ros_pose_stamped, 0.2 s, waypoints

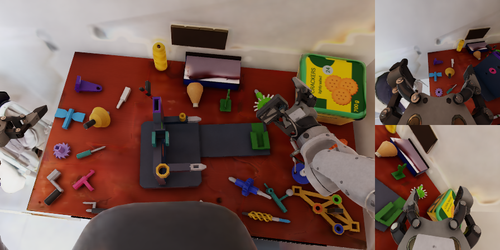R 524 -276 187, 92 27 -28, 38 -61 69, 94. L 452 348 294, 93 -24 -27, -26 -97 -3, 121. Camera 167 -24 852, 37 0 -93, 0 -100 0
right_pose: {position: {x: 0.5241, y: -0.2756, z: 0.1872}, orientation: {x: 0.684, y: 0.413, z: 0.581, w: 0.156}}
right_gripper: {position: 0.0943}
left_pose: {position: {x: 0.4517, y: 0.3478, z: 0.2940}, orientation: {x: 0.788, y: -0.113, z: 0.602, w: 0.068}}
left_gripper: {position: 0.1206}

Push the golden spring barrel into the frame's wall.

right_pose: {position: {x: 0.5010, y: -0.3009, z: 0.1779}, orientation: {x: 0.719, y: 0.412, z: 0.538, w: 0.156}}
right_gripper: {position: 0.0872}
